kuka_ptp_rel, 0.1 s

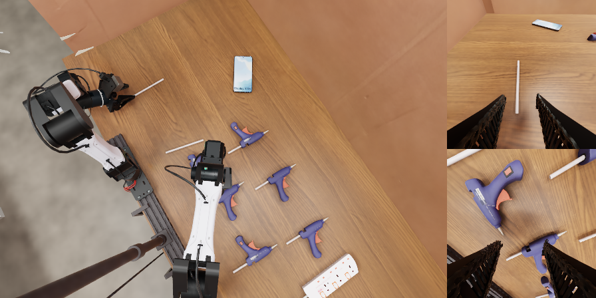R joints 54 117 93 -65 0 -6, 242 69 81, 5 4 -100, 87 -49 3, 62. L joints 91 102 48 -38 57 91, 136 516 66, 84 0 -55, 2 -100 2, 45. Camera 218 -18 999, 11 17 -98, 85 -52 1

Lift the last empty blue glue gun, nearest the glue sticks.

R: PTP_REL {A1 0.37, A2 0.46, A3 0.69, A4 -0.37, A5 -0.07, A6 -1.49}
R: GRIP(62.5)
L: GRIP(43.9)
